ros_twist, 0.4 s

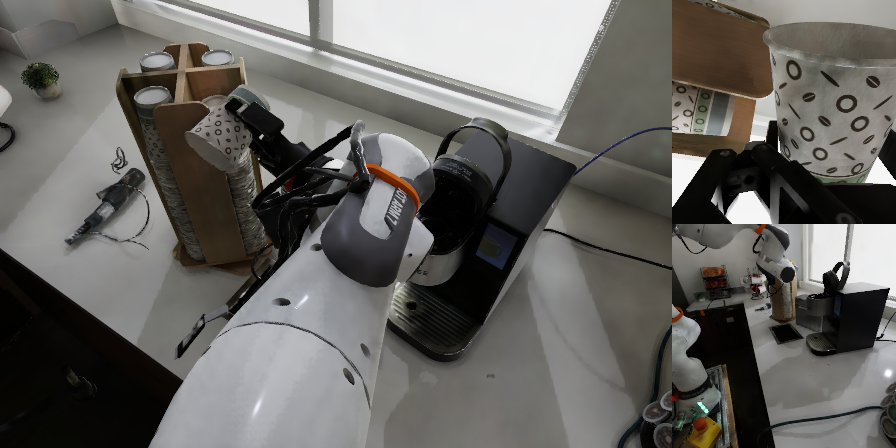R 580 357 482, 27 95 19, -31 -10 95, 71. Camera 139 -6 866, 61 27 -75, 41 -91 0

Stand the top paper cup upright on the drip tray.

twist: {linear: {x: -0.029, y: -0.183, z: -0.129}, angular: {x: 0.39, y: 0.94, z: -0.14}}
gripper: {position: 0.071}
